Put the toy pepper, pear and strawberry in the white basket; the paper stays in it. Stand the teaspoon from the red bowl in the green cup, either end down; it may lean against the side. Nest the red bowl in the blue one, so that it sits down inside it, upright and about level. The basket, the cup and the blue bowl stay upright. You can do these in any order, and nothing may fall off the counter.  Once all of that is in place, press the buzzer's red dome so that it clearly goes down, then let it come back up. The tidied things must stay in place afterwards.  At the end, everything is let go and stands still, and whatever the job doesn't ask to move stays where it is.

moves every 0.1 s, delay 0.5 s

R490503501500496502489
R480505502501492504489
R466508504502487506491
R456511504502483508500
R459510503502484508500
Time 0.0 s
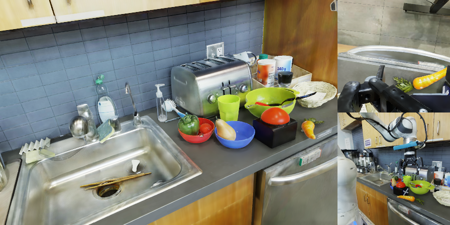C525 R633561415521597489416512446087e636459309

R457510503501483508500
R456510504501482509500
R460509504501484508500
R458511505502483508500
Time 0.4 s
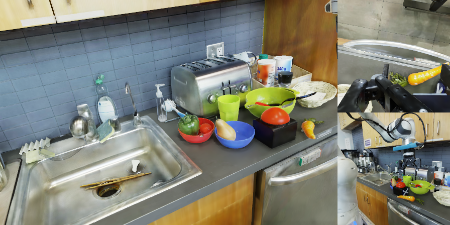C525 R628562416519598492420510440075e636459310

R456512505502482509500
R460511504501484508500
R458511504501483508500
R456511505501482509500
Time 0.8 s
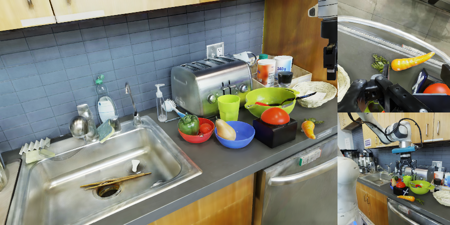C525 R615565417513599496431506428076e637459311

R460510505501484508500
R459511505501483508500
R458511506502482509500
R461510506502484508500
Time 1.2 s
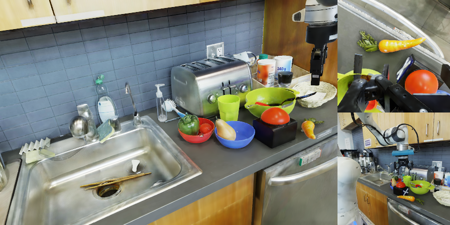C525 R603568419506600500444503417076e637459314

R460511506501483508500
R457511506501482509500
R461509507501484508500
R459509509502483508500
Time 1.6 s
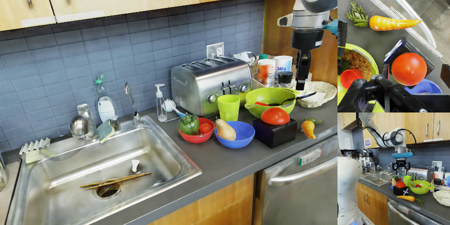C525 R590571420498600502458501409076e636458318

R456509511502482508500
R460508511502484508500
R458509512501483508500
R459509512502483507500
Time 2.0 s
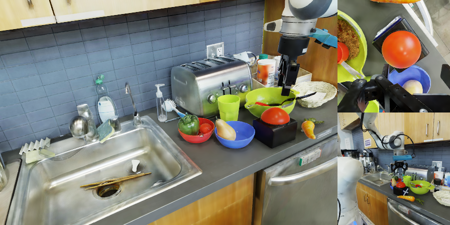C525 R577575421489599503476500403076e633458324

R460508513502484507500
R471505511501489505500
R475504511501491504500
R478503511501491504500
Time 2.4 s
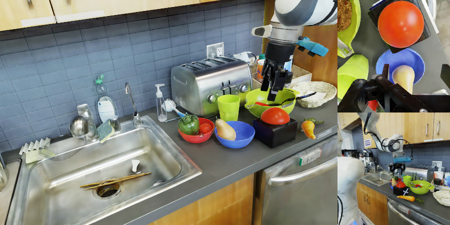C525 R566578421481598503491501400076e630458328

R479502510502492504500
R480502509501493504500
R482502508501494503500
R484501508501494503500
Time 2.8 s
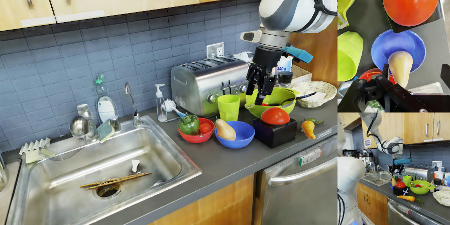C525 R556580423475597501505502400076e624458334

R485501509501495503500
R486501508501495503500
R486501508501495503500
R489500508501496502500
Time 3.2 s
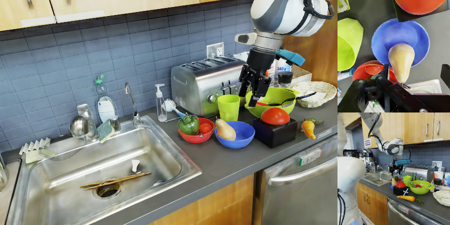C525 R551582423472596500512503401076e621459336

R491499507501498502500
R493499507
R494498506
R495498506
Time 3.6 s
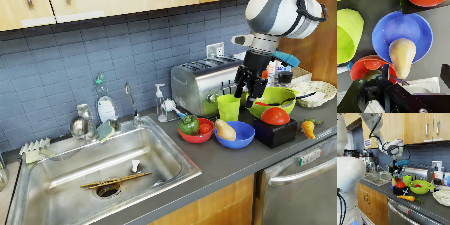C525 R548582424470596499516504401076e619459338

R495498506
R496499505
R498500503
hold
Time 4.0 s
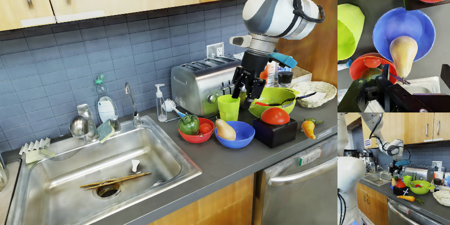C525 R547583424470595499518504402076e618459339

hold
hold
hold
hold
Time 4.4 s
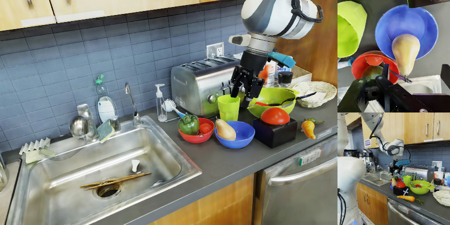C525 R546582426469595499518505402076e617460339

R497510500
R494520500499500499500
R491532500
R489540500498501498500
R487544501
R485545501498501499500
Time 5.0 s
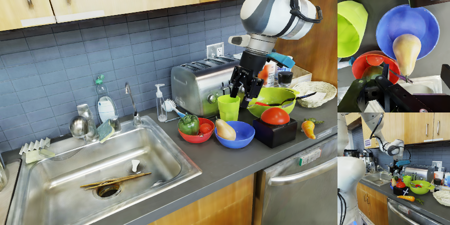C525 R546583426468595499519505402076e616460340

R485542501
R486536502
R488530502
R491519502
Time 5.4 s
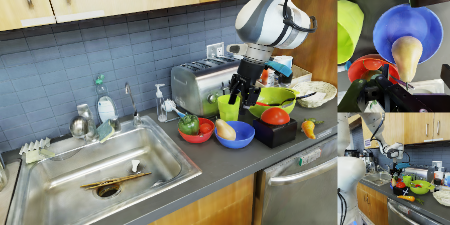C525 R544590425469595498518504402076e611461343

R493515502
R494512502
R495511501
R495510501
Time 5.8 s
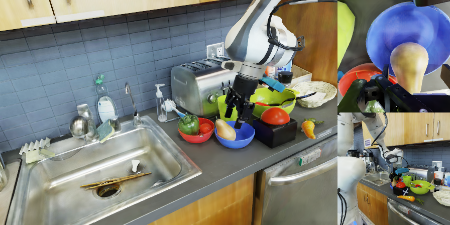C525 R540603425469595497517502402076e603465349

R496510500
R496510501
R496510501
R497509501
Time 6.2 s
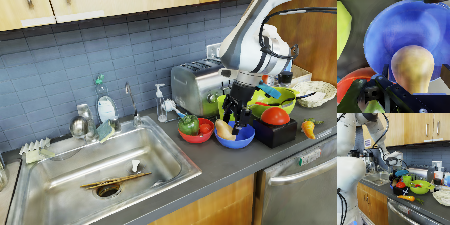C525 R538608425470595497517502402076e599468352

R498506501
R499503501
hold
hold
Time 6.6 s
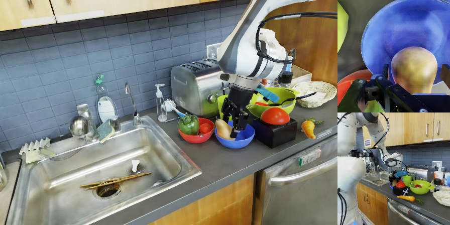C525 R537610425470595497517502402076e597469353

hold
hold
hold
hold
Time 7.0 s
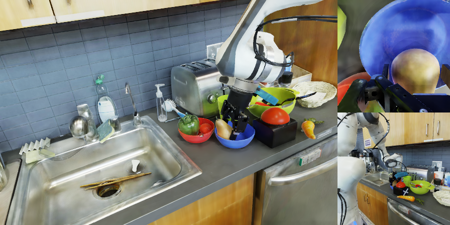C525 R537612425470595497517502402076e595470354

R499500499500500500460
R500500499500500500460
R500500499500500500460
R501500499500500500460
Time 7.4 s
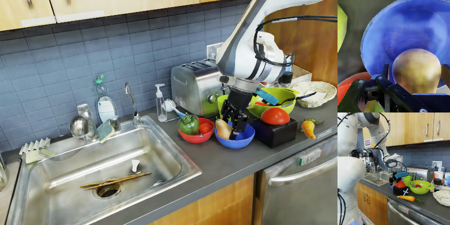C525 R537612426469595497517502402076e596470355

R501500499500500500460
R501500499500500500460
hold
hold
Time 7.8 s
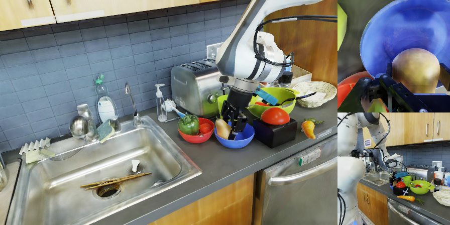C525 R537612426469595497517502402067e596470355

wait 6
R505487500
R509473500
R516453501500500499490
R522436500499502498490
R528426498498504497490
R533423497497507497490
R541430500497508496490
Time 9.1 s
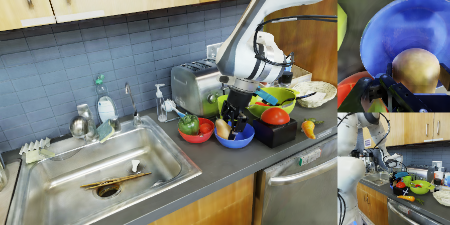C525 R537612426469595497517503402067e597470354

R548438504497509495490
R551455509497509495490
R551468512497508495490
R547478513497508495490
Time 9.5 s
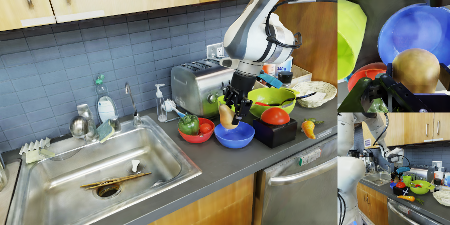C525 R541597430471596499516504401067e605465349

R546486516497507495490
R545490518497507494490
R543492521497507494490
R543492523498507494490
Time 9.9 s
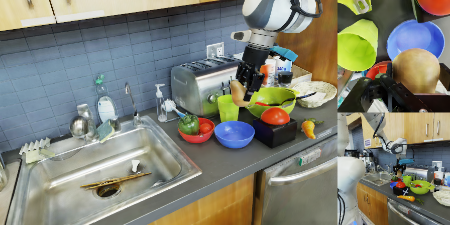C525 R553580433473596500509503400067e617460341

R544493526498507494490
R543495526497506494490
R544497528497506494490
R544498529497506493490
